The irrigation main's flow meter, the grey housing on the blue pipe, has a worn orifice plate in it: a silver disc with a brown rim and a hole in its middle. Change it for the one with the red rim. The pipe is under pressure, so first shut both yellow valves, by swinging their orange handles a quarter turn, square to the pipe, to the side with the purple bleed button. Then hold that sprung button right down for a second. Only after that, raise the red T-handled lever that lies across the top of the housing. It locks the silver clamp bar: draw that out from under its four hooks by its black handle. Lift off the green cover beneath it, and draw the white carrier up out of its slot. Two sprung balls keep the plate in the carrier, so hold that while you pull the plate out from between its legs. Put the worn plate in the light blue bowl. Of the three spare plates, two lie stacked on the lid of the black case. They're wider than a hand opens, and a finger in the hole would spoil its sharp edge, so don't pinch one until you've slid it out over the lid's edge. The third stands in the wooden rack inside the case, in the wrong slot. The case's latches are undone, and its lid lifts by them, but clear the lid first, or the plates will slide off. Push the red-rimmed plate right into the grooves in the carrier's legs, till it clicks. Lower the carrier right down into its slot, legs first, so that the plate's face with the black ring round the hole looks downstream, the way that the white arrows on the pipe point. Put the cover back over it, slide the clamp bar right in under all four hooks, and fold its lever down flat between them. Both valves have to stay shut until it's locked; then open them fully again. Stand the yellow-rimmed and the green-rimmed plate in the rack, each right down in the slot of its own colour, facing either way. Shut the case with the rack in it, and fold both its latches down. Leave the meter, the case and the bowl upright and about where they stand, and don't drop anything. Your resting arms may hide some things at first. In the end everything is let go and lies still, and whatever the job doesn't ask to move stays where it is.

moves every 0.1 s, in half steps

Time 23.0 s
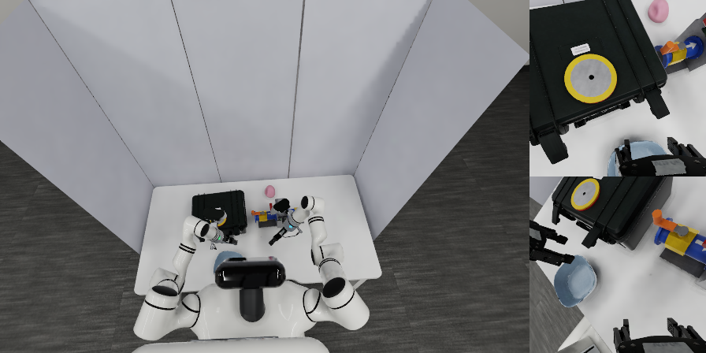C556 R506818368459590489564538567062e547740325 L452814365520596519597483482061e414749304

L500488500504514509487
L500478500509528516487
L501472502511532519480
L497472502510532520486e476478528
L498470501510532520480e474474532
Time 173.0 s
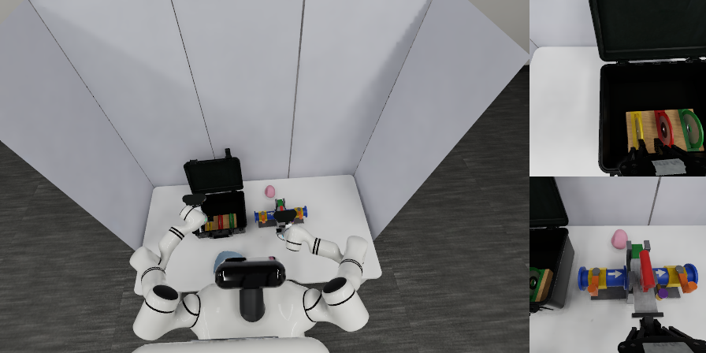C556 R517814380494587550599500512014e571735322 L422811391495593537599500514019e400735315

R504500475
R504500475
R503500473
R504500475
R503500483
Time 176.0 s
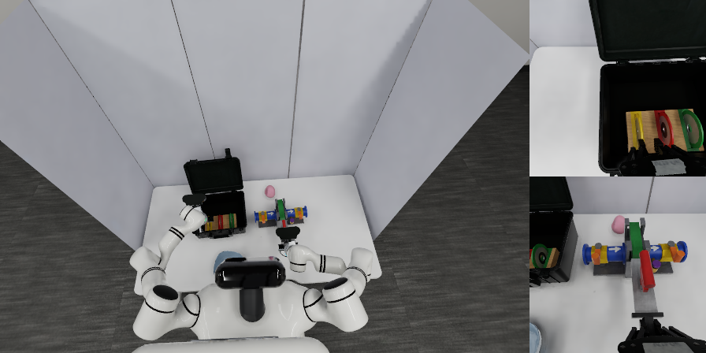C556 R519814363494587549599500512014e576740314 L422811391495593537599500514019e400735315

hold
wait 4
R500512503e497502500
R498542504500502500490e491510494
R498578504500504500490e483518487
R499600498e479524481
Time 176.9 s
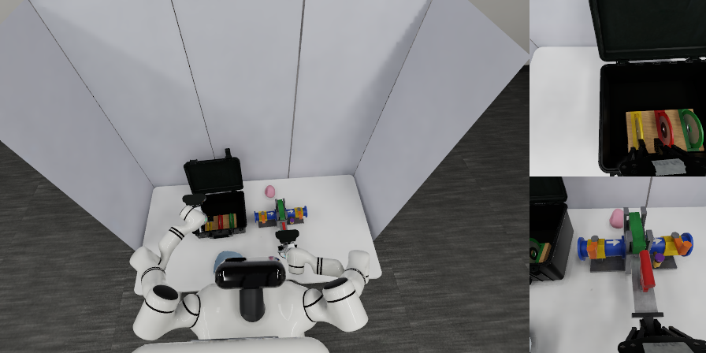C556 R519825363495586550599500510014e574742312 L422811391495593537599500514019e400735315

R501602492e479524481
R501588487500498500490e480520483
R500556490e487512489
R499522496e495504496
R500504500
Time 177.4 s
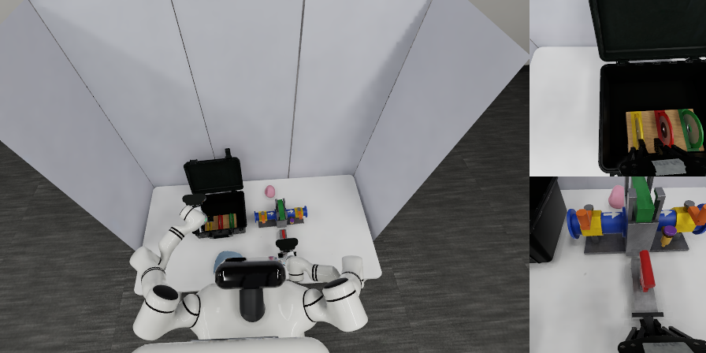C556 R519840361494586550599500511014e570745309 L422811391495593537599500514019e400735315

hold
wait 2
R501512502
R501520502
R499514498
R499510498
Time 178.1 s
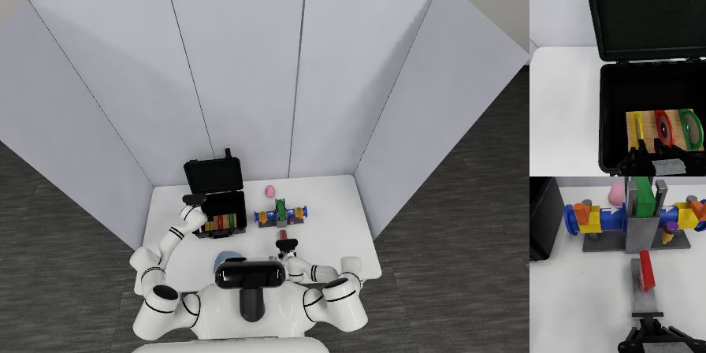C556 R519843361494586550599500511014e569746309 L422811391495593537599500514019e400735315

R499512498
R500510500e497508485
Re499506486
R499502498498500501517
R502500499500500500517
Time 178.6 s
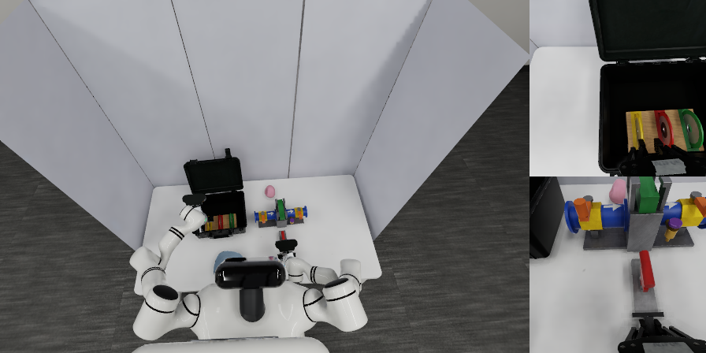C556 R519845361494586550599500512021e569747307 L422811391495593537599500514019e400735315

R503500500500500500514
hold
hold
hold
hold
R500488497
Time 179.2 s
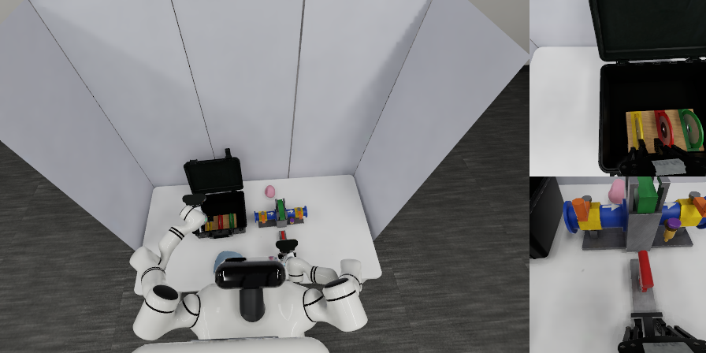C556 R519844361494586550599500512029e569747307 L422811391495593537599500514019e400735315

R499476496
R502472496
R505474496
R505474496500500500513
R503474498499500498513
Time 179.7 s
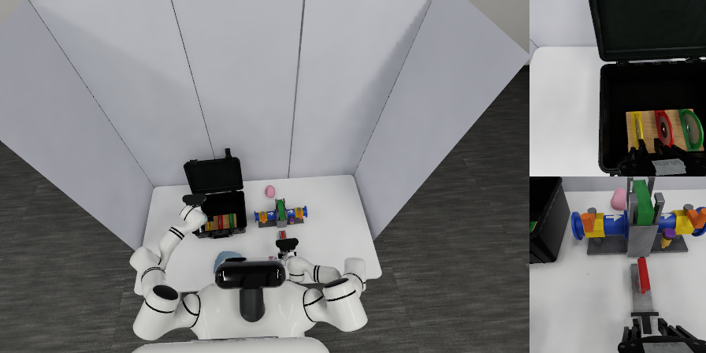C556 R519837360494587550599500512037e572746307 L422811391495593537599500514019e400735315

R503484498499500498508e503502490
R500494500e501506487
R502502496
hold
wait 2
R499486508501502502500e500496510
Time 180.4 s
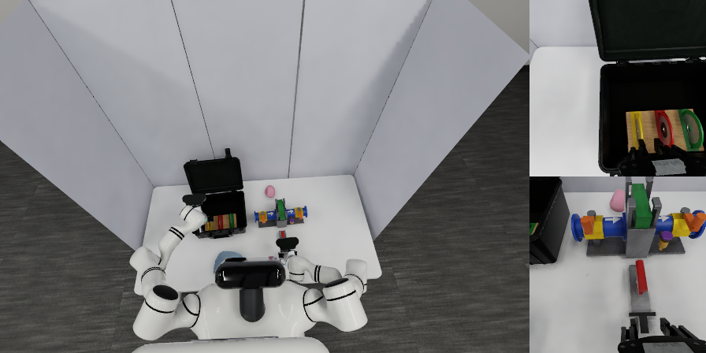C556 R520836360494587549599500512041e573745308 L422811391495593537599500514019e400735315

R496448525503504500500e502476540
R496404542502502496500e502452578
R495378544504498492500e499434593
R500386530506496491500e494430584
R503422518504496492500e494448556
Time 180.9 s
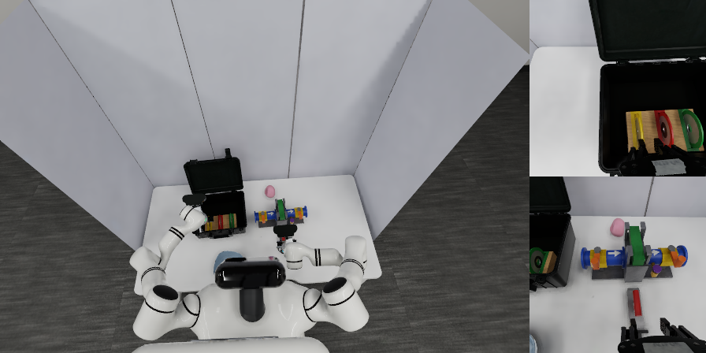C556 R518813366498586551599496511041e573734323 L422811391495593537599500514019e400735315

R504464512502498496500e498476524
R504490505
hold
hold
hold
R499500508e497500502
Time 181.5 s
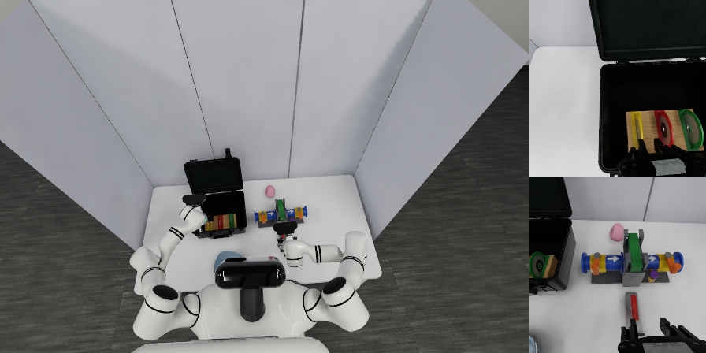C556 R519810367498586551599495511041e572731326 L422811391495593537599500514019e400735315

R494498532503498498500e491500504
R489496560505498496500e482502509
R483494582e475504511
R483494595502500499500e468504511
R484494596e462504513
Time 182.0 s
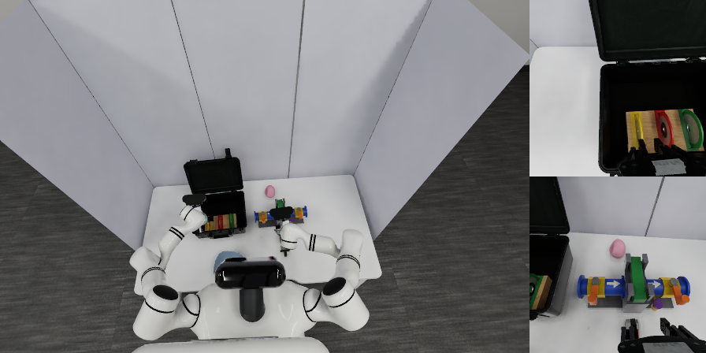C556 R516808387500584554599493513041e567732328 L422811391495593537599500514019e400735315

R484496593500502503500e461504511
R485498585499502506500e461504511
R490504571496502505500e463504510
R490508557493500508500e464502509
R491512541493500508500e469502505
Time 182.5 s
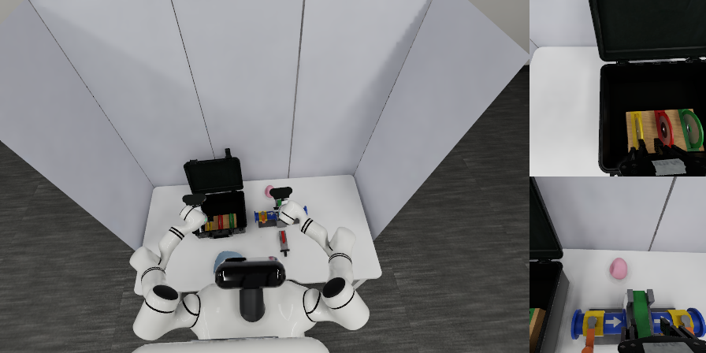C556 R515808407496586551599497512041e559733330 L422811391495593537599500514019e400735315

R493512525495502506500e476502505
R494510512e484502502
R495504504e493500500
R497502500
hold
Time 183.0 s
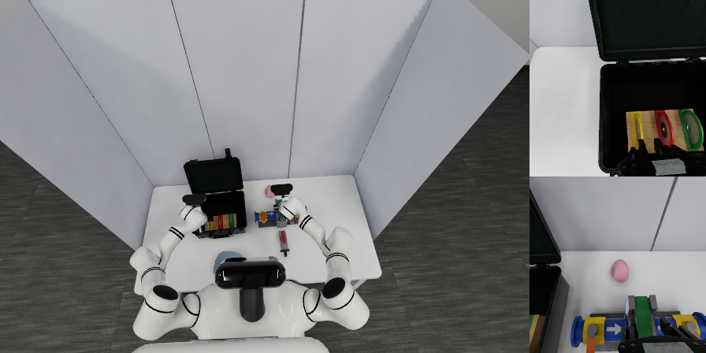C556 R514809410495586550599500511041e555733331 L422811391495593537599500514019e400735315

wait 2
R497512502
R498522507
R498528504
R497528502
R498528501
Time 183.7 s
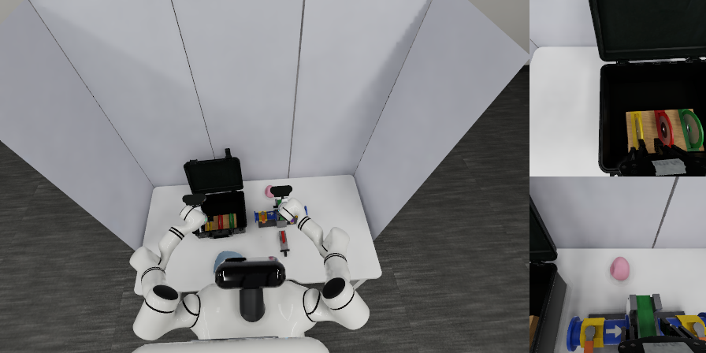C556 R514815411495587550599500511041e553734330 L422811391495593537599500514019e400735315

R498528501
R499524498
R499518498
R499510498
R500504500
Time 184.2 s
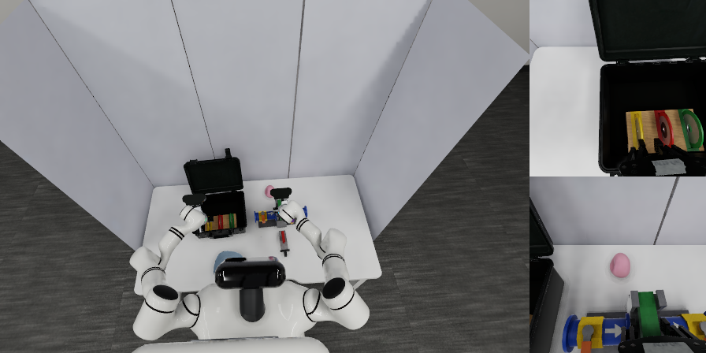C556 R514819411495587550599500511041e551735330 L422811391495593537599500514019e400735315

R500500500500498500460
R500500500500500500460
R500500500500500500472
R502500499500500500477
R502500499500500500477
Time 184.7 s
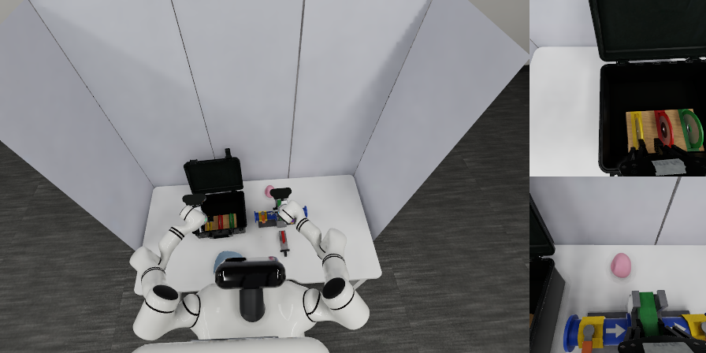C556 R513819411494587550599500512025e551735330 L422811391495593537599500514019e400735315

R501500502500500500477
R501488502
R503478500
R498470501
R501470502e515484511
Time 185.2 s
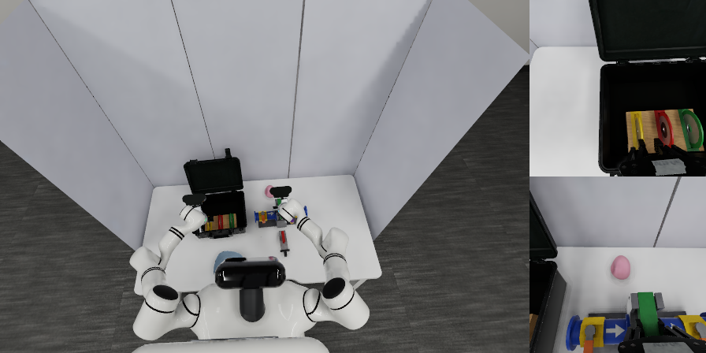C556 R514815411494587550599500512025e553734331 L422811391495593537599500514019e400735315

R501470502e515482511
R501468504
R498470501
R498470497
R500470493
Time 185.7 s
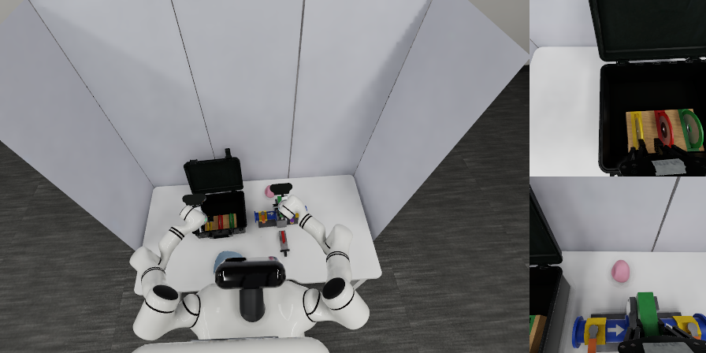C556 R513808410494587550599500512025e556731332 L422811391495593537599500514019e400735315

R502472489
R502486493
R503496500
hold
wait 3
R502498496e504500499
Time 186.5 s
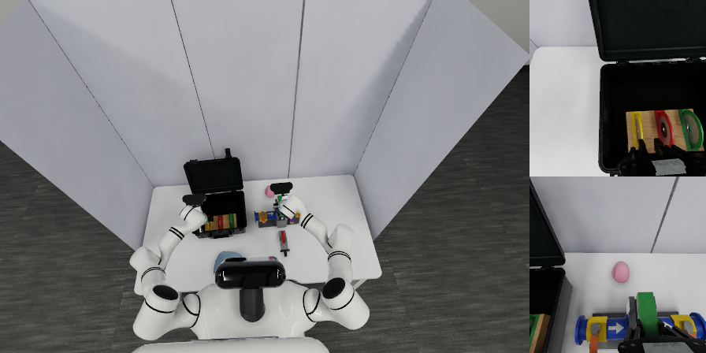C556 R514805409494586550599500512025e558730332 L422811391495593537599500514019e400735315

R507496490502500499490e512500496
R513496478505502496490e521500495
R521496467505502494490e530500490
R522496456505500494490e536500488
R524500445506502495490e542498486
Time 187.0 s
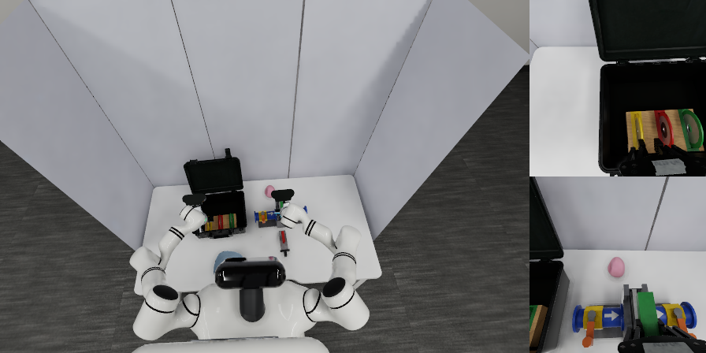C556 R517804400498585553599496510025e565730330 L422811391495593537599500514019e400735315

R526504434505502496490e543498484
R526504427e541496482
R524504425e539496482
R521506430500502500490e533496484
R517504445e523496488
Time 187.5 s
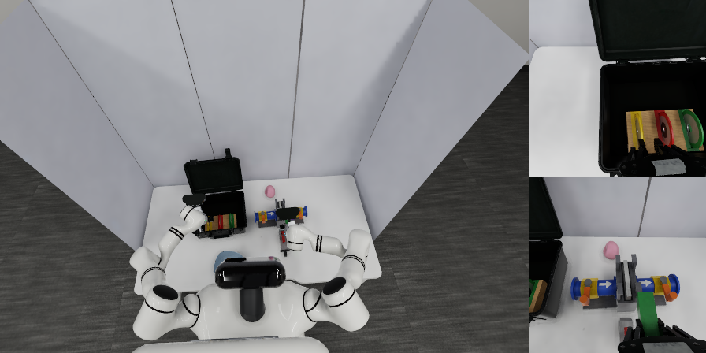C556 R522806382499584554600496508025e574730326 L422811391495593537599500514019e400735315

R510500466498500501490e516498491
R505498489e509500496
R503500498
hold
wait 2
R500508500e500504497
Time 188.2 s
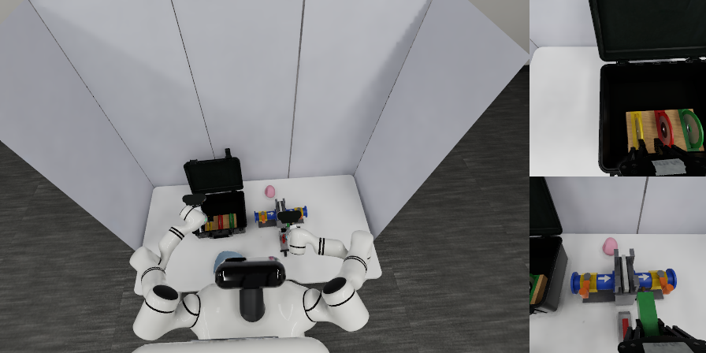C556 R523806379499584554600496509025e576730325 L422811391495593537599500514019e400735315

R504528505e502510489
R511554512498500504490e503518480
R518576511496500505490e507524472
R529590509495500504490e505528466
R534598502e504530465
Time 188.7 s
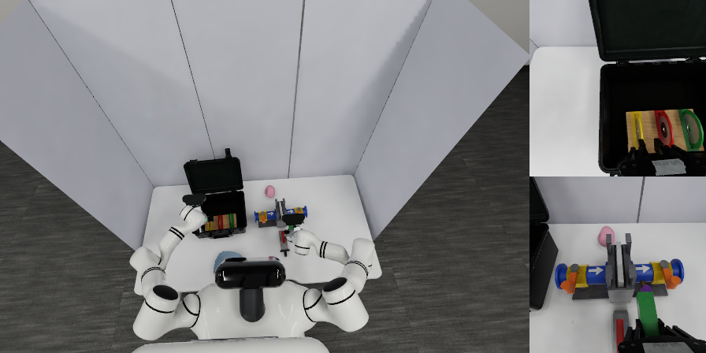C556 R528823382496585552600499509025e577734319 L422811391495593537599500514019e400735315

R538594494497498502490e503528463
R538584487496496501490e504524465
R533566484e503518473
R518540487498498501490e501512482
R505516494e501506492
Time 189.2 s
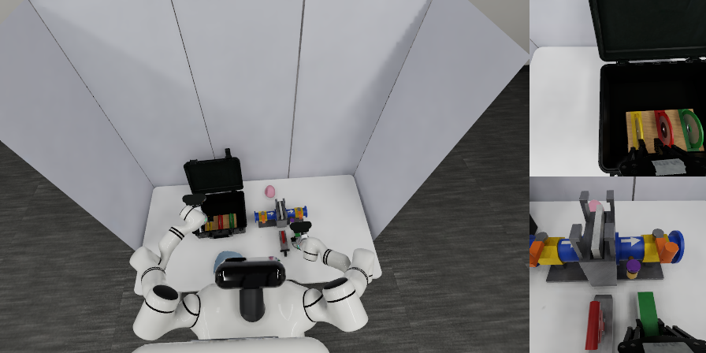C556 R535839380494586550599500512025e577739313 L422811391495593537599500514019e400735315

R499504498
hold
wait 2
R499512498
R500520500
R499516498
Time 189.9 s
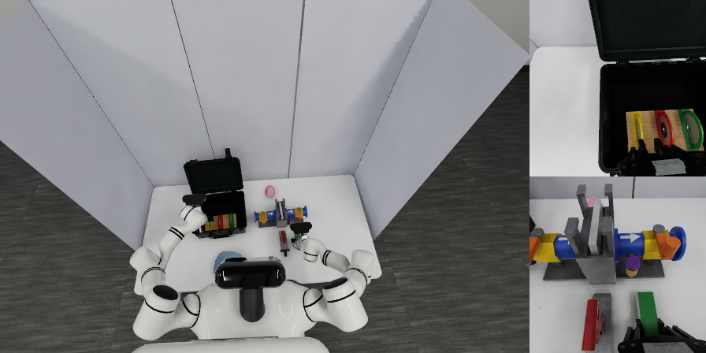C556 R536841380494586550599500512025e576740312 L422811391495593537599500514019e400735315

R496510498
R497512500
R499510498
R499504498
R497500500500500500518
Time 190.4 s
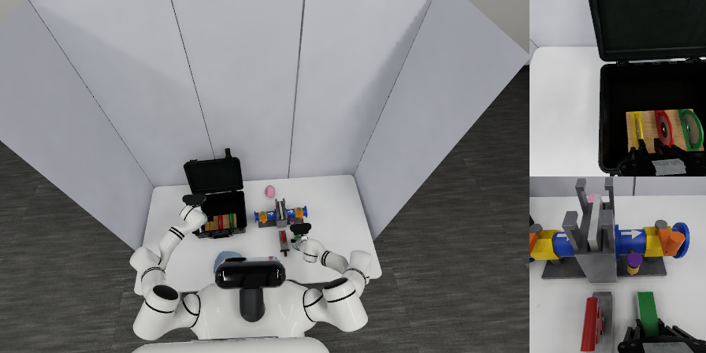C556 R535843380494586550599500512026e575741312 L422811391495593537599500514019e400735315

R499500498500500500518
R499500498500500500515
hold
hold
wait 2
R500490497
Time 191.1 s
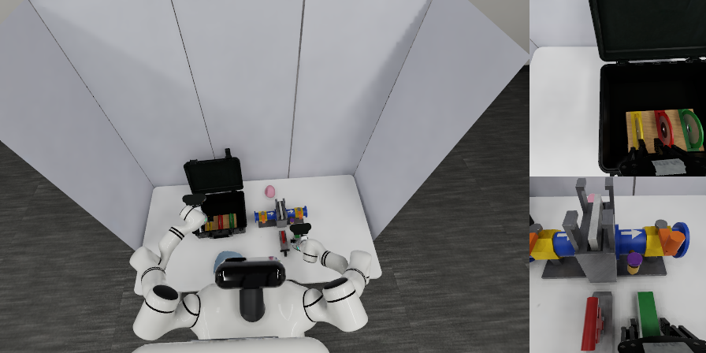C556 R535843380494586550599500512041e576741312 L422811391495593537599500514019e400735315

R500478497
R505472496
R508472497
R506472498500500500485
R506472498500500500485
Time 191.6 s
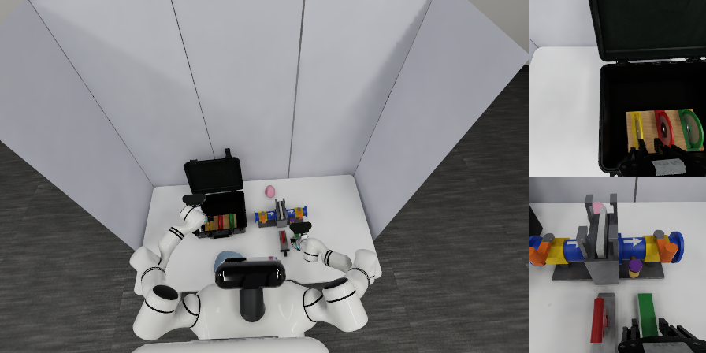C556 R535836378493586550599500512033e579739312 L422811391495593537599500514019e400735315

R507484500500502500490
R506494501
R506500501
hold
hold
R504500502
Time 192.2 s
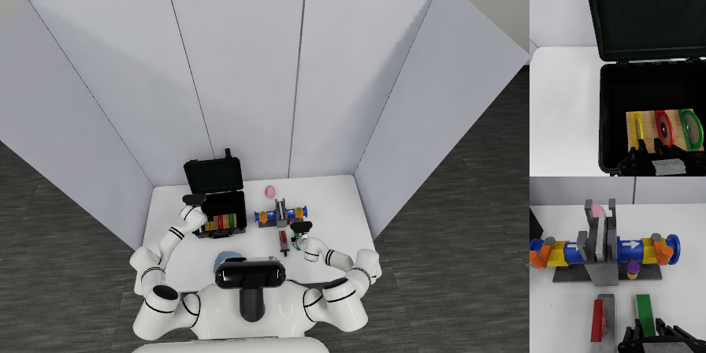C556 R535835378494586550599500512027e580737313 L422811391495593537599500514019e400735315

hold
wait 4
R491484512e495496511
R473448537503502498500e486486535
R447406559508504497500e472472560
R429384559508502497500e462464570
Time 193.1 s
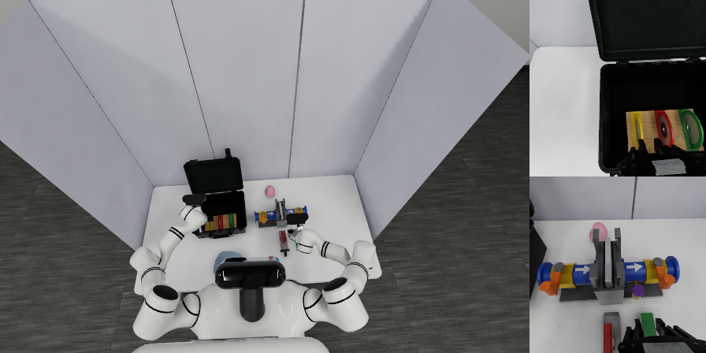C556 R529822386497585552600498508027e577734319 L422811391495593537599500514019e400735315

R434390541506498495500e462462563
R455426520504496495500e474472542
R480470507e487488517
R496492501
hold
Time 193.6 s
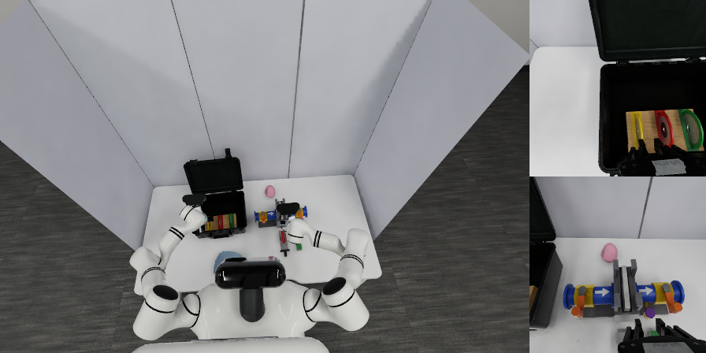C556 R522810390499584554599495509027e572730327 L422811391495593537599500514019e400735315

R496498498
R497500500
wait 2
R496498508e496502501
R490494530e485502506
R483492552e471504511
R477492564e462504516
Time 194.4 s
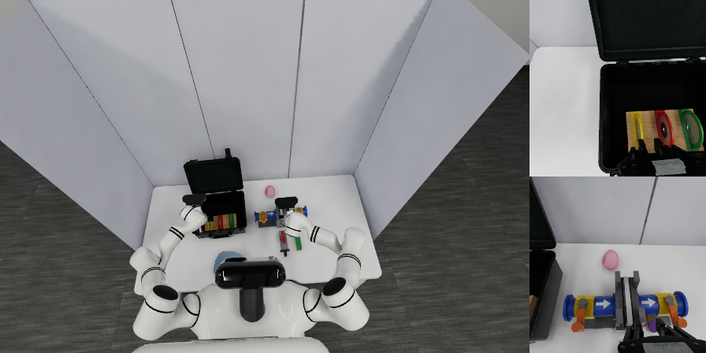C556 R521808398499584554599495510027e568730329 L422811391495593537599500514019e400735315

R472496563498498504500e455504516
R469500552495498506500e453504514
R471506538492498506500e454502511
R472510523494498505500e460502510
R481510511495500504500e475502506
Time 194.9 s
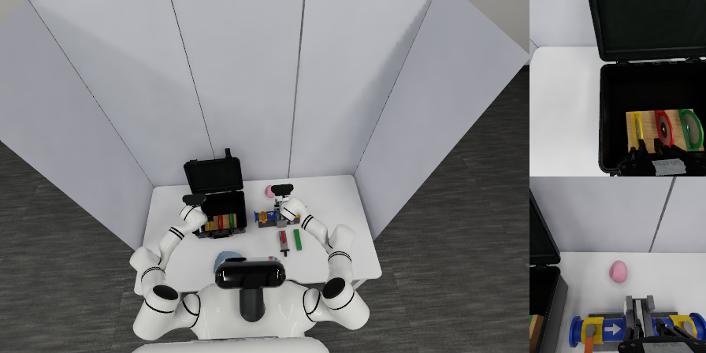C556 R515808410495586551599499512027e558731332 L422811391495593537599500514019e400735315

R490506503e488500501
R497502500
hold
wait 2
R498510504
R499520508
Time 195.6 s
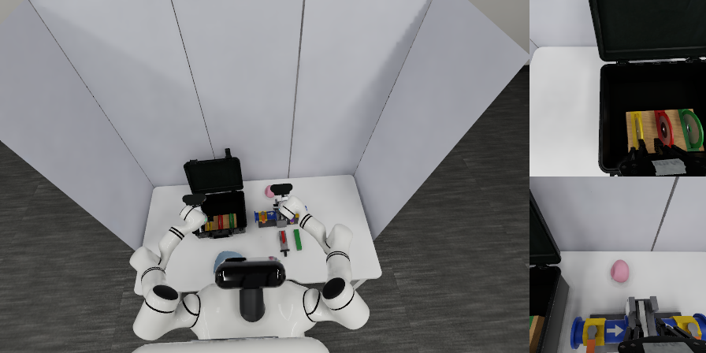C556 R514810411495586550599500511027e556731332 L422811391495593537599500514019e400735315

R498526507
R496526505
R497526502
R498526501
R498526501
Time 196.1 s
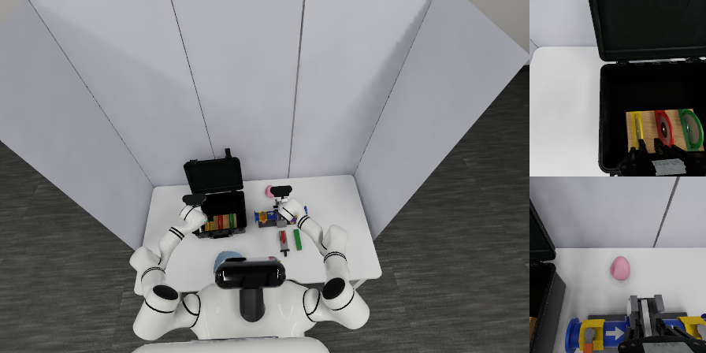C556 R514817412494587550599500511027e552732332 L422811391495593537599500514019e400735315

R498526501
R497522500
R499518498
R500508500
hold
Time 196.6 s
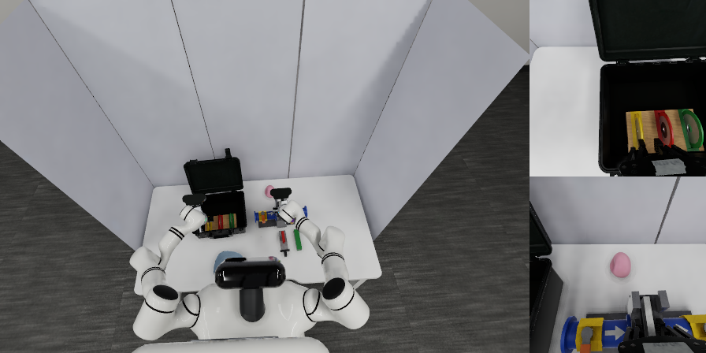C556 R513821412494587550599500511027e550733331 L422811391495593537599500514019e400735315

R500500500500498500473
R500500500500498500473
R501500502500500500485
R498500501500500500491
R500500500500500500491
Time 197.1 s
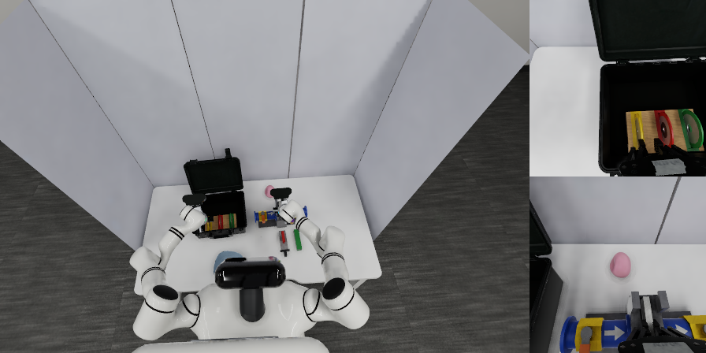C556 R514821412494587550599500512010e551733331 L422811391495593537599500514019e400735315

R500500500500500500491
R500488500
R500478500
R500472500
R500472500
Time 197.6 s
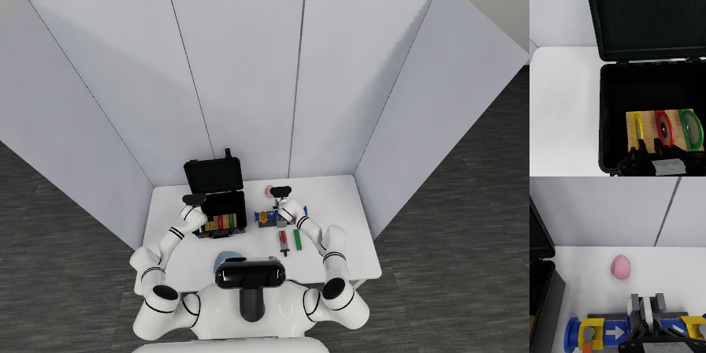C556 R513817412495587550599499512010e552732332 L422811391495593537599500514019e400735315

R501472502
R501472502
R501470502
R501470502
R501470502
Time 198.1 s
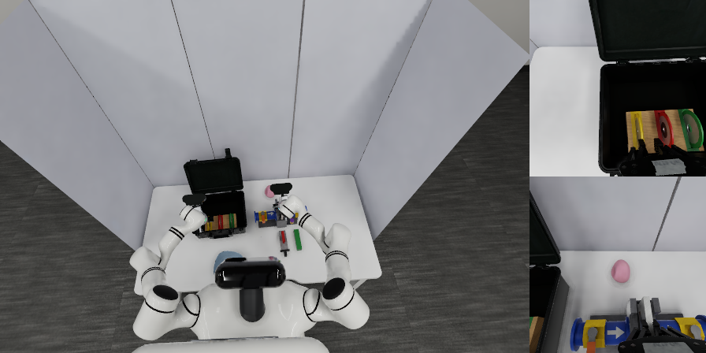C556 R513810411494587549599500512010e555730333 L422811391495593537599500514019e400735315

R500470503
R500470503
R500470503
R501470502
R500470503e513480511
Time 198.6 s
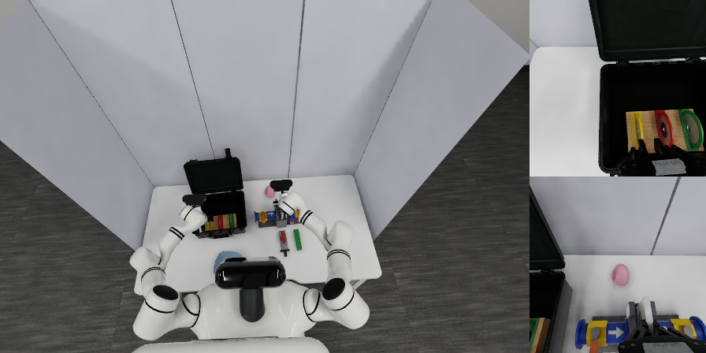C556 R513803411494587549599500512010e557728334 L422811391495593537599500514019e400735315

R501468504e511480512
R501466504
R500468503
R501470502
R502470503
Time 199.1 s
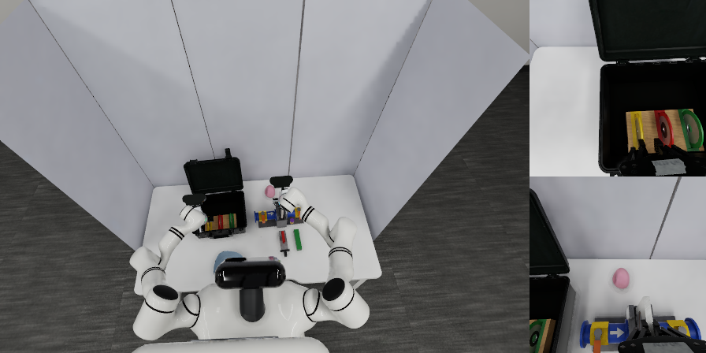C556 R513796411494587549599500512010e558724336 L422811391495593537599500514019e400735315

R502470503
R502468503
R501468504
R501468504
R501468502
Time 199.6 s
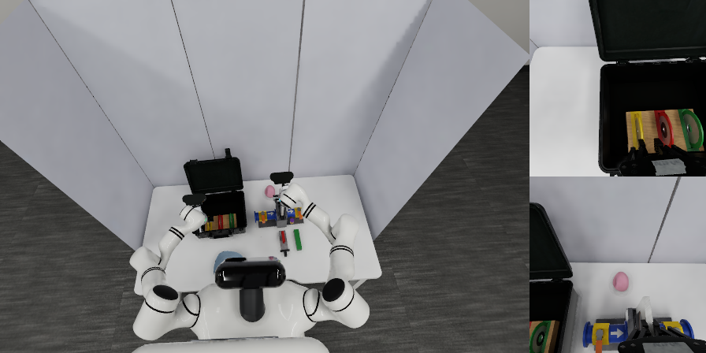C556 R513789411494587549599500512010e559721338 L422811391495593537599500514019e400735315

R501480502
R502492503
hold
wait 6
R501500502e502502499
R500498507502502503491e503500498
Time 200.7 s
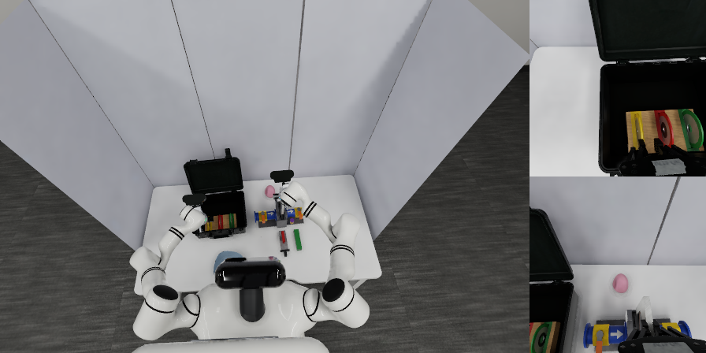C556 R513787412494587550599500511010e560720338 L422811391495593537599500514019e400735315

R499498513506506505491e506500498
R501496522509510508491e510500497
R502494526509512513491e512500496
R502492533512514516491e515500497
R503492535513514518491e516500495
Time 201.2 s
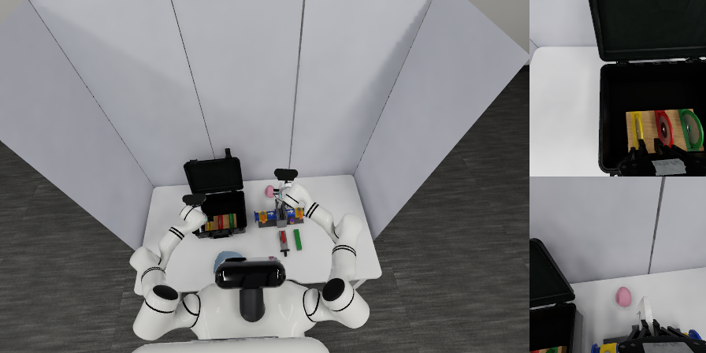C556 R513785418490581558599512501010e562720337 L422811391495593537599500514019e400735315

R500488537514514519491e518500494
R501486539515516521491e518500494
R497486537516516525491e521500492
R498486534514514529491e526498491
R495484531512512531491e526498491
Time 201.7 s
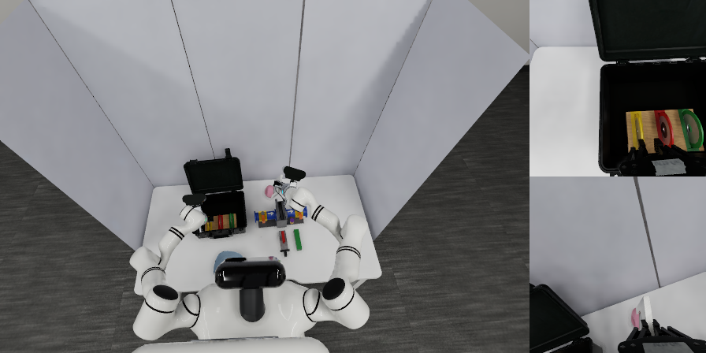C556 R511782428481570569593536490010e567719336 L422811391495593537599500514019e400735315

R495482526512512533491e526498491
R491484519509510536491e527498490
R488486511507508537491e526498488
R482488503504506539491e526496488
R480492493501502539491e528496487
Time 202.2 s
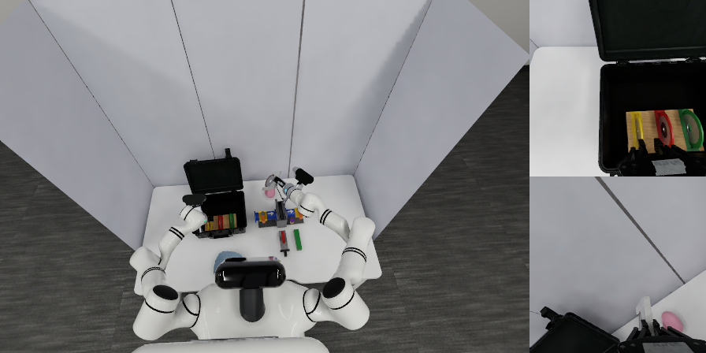C556 R507778431465556575573566484010e574718333 L422811391495593537599500514019e400735315

R481492484497500540491e529496486
R480498473492498540491e528496484
R480502463488496541491e528496484
R479506454486494538491e527496485
R480508445480494537491e525494484
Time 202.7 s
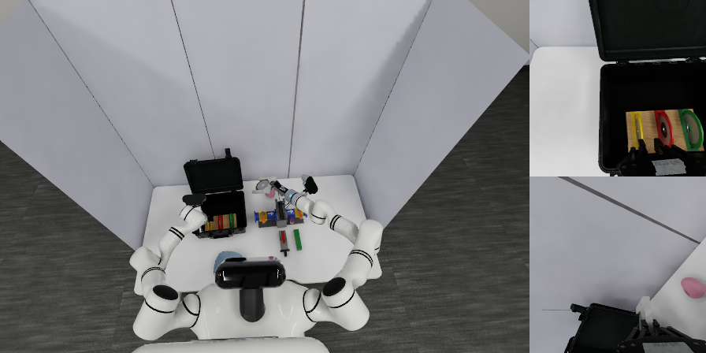C556 R501779421444547568544586477010e581717330 L422811391495593537599500514019e400735315

R482512434476492535491e525494484
R484512430472494536491e525494484
R487514425469492532491e524496482
R490516418470490530491e523496483
R495516415469490525491e523494483
